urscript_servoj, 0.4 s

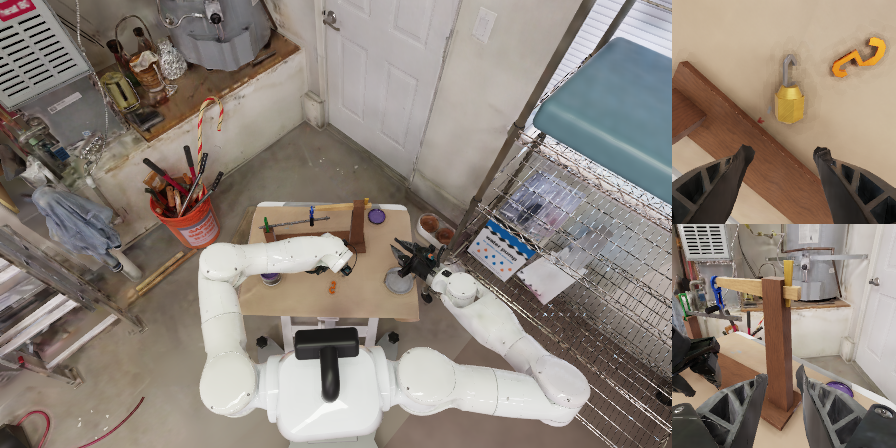R joints -9 10 -15 -123 73 -6 11, 433 -221 238, 75 59 -28, 62 -79 -1, 21. L joints 1 -73 17 -94 8 37 -65, 450 -13 92, 35 2 -94, -68 70 -24, 52. Camera -99 3 1283, 50 -3 -86, -3 -100 2
servoj([-0.1625, 0.1691, -0.2656, -2.1544, 1.2781, -0.1019, 0.1926]) # right
rq_move(192) # right
servoj([0.0112, -1.2785, 0.2999, -1.6354, 0.1354, 0.6446, -1.1393]) # left
rq_move(100) # left

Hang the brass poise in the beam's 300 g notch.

servoj([-0.1628, 0.1698, -0.2653, -2.1545, 1.2783, -0.1028, 0.1927]) # right
rq_move(191) # right
servoj([0.0111, -1.4270, 0.3152, -1.4584, 0.0930, 0.5794, -1.2494]) # left
rq_move(97) # left
